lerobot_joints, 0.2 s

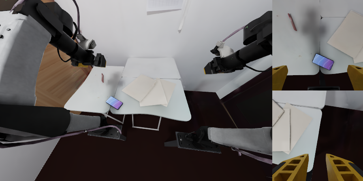R joints -11 79 87 -73 -9 -18, 306 -306 264, 44 8 -89, 16 -99 -1, 27. L joints 12 76 97 -84 6 11, 268 315 317, 47 0 -88, 0 -100 0, 94. Camera -60 31 554, 59 12 -80, 12 -99 -6
{"right_j1.pos": -11.0, "right_j2.pos": 79.2, "right_j3.pos": 86.8, "right_j4.pos": -72.7, "right_j5.pos": -8.8, "right_j6.pos": -17.7, "right_grip.pos": 29, "left_j1.pos": 11.9, "left_j2.pos": 75.7, "left_j3.pos": 97.1, "left_j4.pos": -84.4, "left_j5.pos": 5.9, "left_j6.pos": 10.6, "left_grip.pos": 100}

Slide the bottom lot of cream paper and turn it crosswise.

{"right_j1.pos": -8.9, "right_j2.pos": 82.2, "right_j3.pos": 83.2, "right_j4.pos": -66.8, "right_j5.pos": -12.4, "right_j6.pos": -25.2, "right_grip.pos": 28, "left_j1.pos": 11.9, "left_j2.pos": 75.7, "left_j3.pos": 97.1, "left_j4.pos": -84.4, "left_j5.pos": 5.9, "left_j6.pos": 10.6, "left_grip.pos": 100}
